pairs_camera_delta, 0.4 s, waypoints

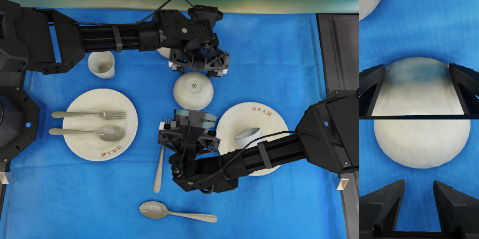R 26 -1 673, 9 -59 80, 99 15 0, 29. L 47 -139 707, -1 17 99, 99 13 -2, 66. Camera 678, 2 -24 -97

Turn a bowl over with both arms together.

R: position x=+1 y=+3 z=+7 rotation rx=+0.0 ry=+0.6 rz=+0.0 grip=+1 | L: position x=-1 y=+12 z=+6 rotation rx=-3.3 ry=-0.8 rz=-0.1 grip=+1
